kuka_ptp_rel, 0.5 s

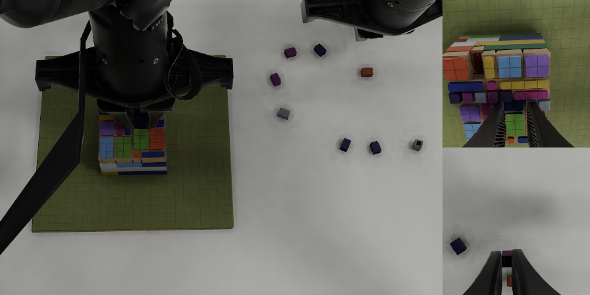R joints 19 113 -68 -9 33 22, 393 -180 51, 26 4 -97, 9 -100 -2, 6. L joints -41 117 -80 1 57 -42, 292 50 65, -1 0 -100, -1 -100 0, 14. Camera -22 14 680, 41 -6 -91, -4 -100 4

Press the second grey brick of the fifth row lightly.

R: PTP_REL {A1 0.27, A2 -4.05, A3 1.25, A4 5.06, A5 2.71, A6 -0.15}
R: GRIP(2.0)
L: PTP_REL {A1 0.03, A2 -1.42, A3 -0.71, A4 0.21, A5 1.64, A6 -0.24}
L: GRIP(13.7)
